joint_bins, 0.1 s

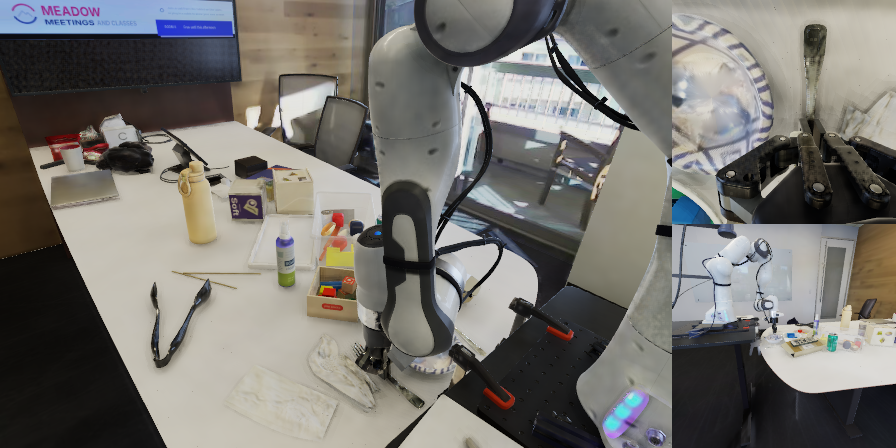R joints 32 49 -11 -143 1 187 22, 365 92 16, 0 -15 -99, -1 99 -15, 9. Camera 12 542 648, 67 -58 -46, -65 -76 2

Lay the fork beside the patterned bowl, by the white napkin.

126 128 129 128 127 128 127 72
